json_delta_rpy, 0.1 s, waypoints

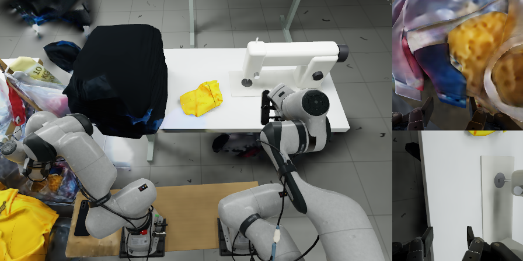R 359 -359 916, 50 -4 -87, 86 -7 50, 53. L 304 833 472, 9 14 -99, -84 55 0, 56. Camera -149 -38 1696, 48 1 -88, -2 -100 -2

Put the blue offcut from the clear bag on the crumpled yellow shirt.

{"right": {"position": {"x": 0.2, "y": 0.7, "z": -0.5}, "rotation": {"roll": 0.0, "pitch": -0.1, "yaw": 0.0}}, "left": {"position": {"x": 2.2, "y": 3.0, "z": -14.7}, "rotation": {"roll": -0.5, "pitch": 0.6, "yaw": 1.1}}}
